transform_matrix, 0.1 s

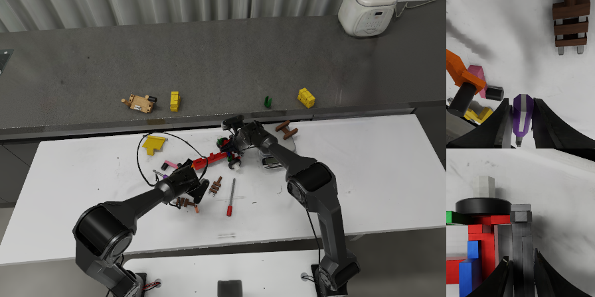R 464 -53 46, 34 16 -93, 39 -92 -2, 17. L 311 175 83, 40 32 -86, -83 53 -19, 15. Camera -98 10 933, 53 -1 -85, -5 -100 -2
right matrix: 0.856 0.387 0.342 0.464 0.352 -0.922 0.162 -0.053 0.378 -0.018 -0.925 0.046; gripper: 0.017
left matrix: -0.398 -0.827 0.398 0.311 -0.787 0.530 0.315 0.175 -0.471 -0.187 -0.862 0.083; gripper: 0.015

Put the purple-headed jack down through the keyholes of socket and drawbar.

right matrix: 0.856 0.388 0.343 0.464 0.353 -0.922 0.162 -0.053 0.378 -0.018 -0.925 0.046; gripper: 0.000
left matrix: -0.396 -0.713 0.579 0.322 -0.773 0.599 0.209 0.175 -0.495 -0.365 -0.788 0.120; gripper: 0.000
